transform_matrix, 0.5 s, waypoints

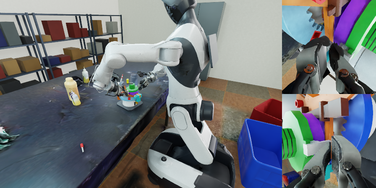R 339 45 139, 57 60 -57, -8 -65 -76, 0. L 357 184 141, -34 -72 -61, -6 -63 77, 0. Camera -279 985 684, 46 -75 -47, -85 -53 0
right matrix: 0.818 -0.079 0.570 0.339 -0.478 -0.646 0.595 0.045 0.321 -0.759 -0.566 0.139; gripper: 0.000
left matrix: 0.940 -0.061 -0.335 0.357 -0.297 -0.633 -0.715 0.184 -0.168 0.772 -0.613 0.141; gripper: 0.000

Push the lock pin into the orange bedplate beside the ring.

right matrix: 0.840 -0.010 0.543 0.346 -0.378 -0.729 0.571 0.016 0.390 -0.685 -0.616 0.167; gripper: 0.040
left matrix: 0.948 -0.076 -0.310 0.366 -0.278 -0.671 -0.687 0.235 -0.156 0.738 -0.657 0.156; gripper: 0.034
